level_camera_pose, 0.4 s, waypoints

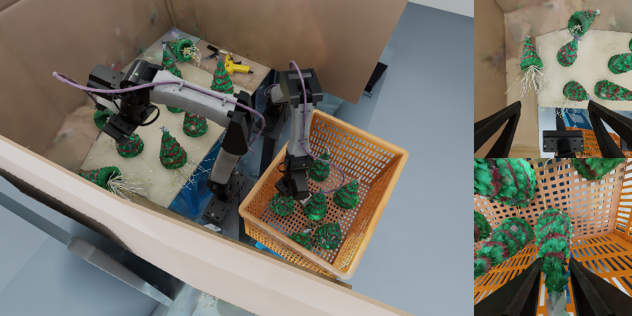R 195 1053 511, -1 100 3, -71 1 -70, 36. L -308 667 524, -39 90 21, 45 -1 89, 90. Camera 968, 0 85 53, 100 0 0
R549763378499600503429501430036 L423667381461590521545499589090

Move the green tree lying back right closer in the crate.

R550764381499600501433500426000
